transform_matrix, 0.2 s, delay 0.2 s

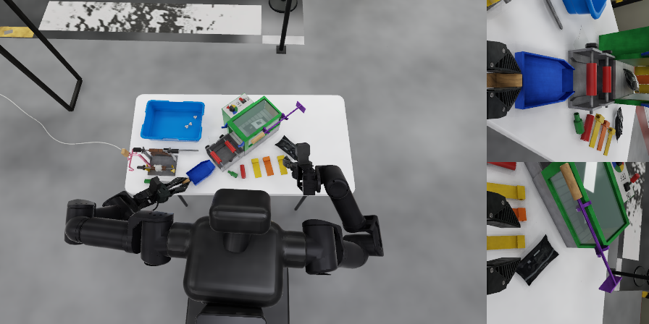R 397 -212 229, 63 13 -77, 20 -98 -1, 41. L 314 296 35, 57 -62 -53, -73 -68 1, 18. Camera -40 -22 1294, 36 2 -93, 6 -100 0
right matrix: 0.753 0.198 0.628 0.397 0.148 -0.980 0.132 -0.212 0.642 -0.007 -0.767 0.229; gripper: 0.041
left matrix: 0.367 -0.735 0.570 0.314 -0.388 -0.678 -0.624 0.296 0.846 0.008 -0.534 0.035; gripper: 0.018

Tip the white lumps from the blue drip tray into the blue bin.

right gripper: 0.040
left matrix: 0.361 -0.734 0.576 0.315 -0.387 -0.680 -0.623 0.297 0.849 0.002 -0.529 0.038; gripper: 0.000
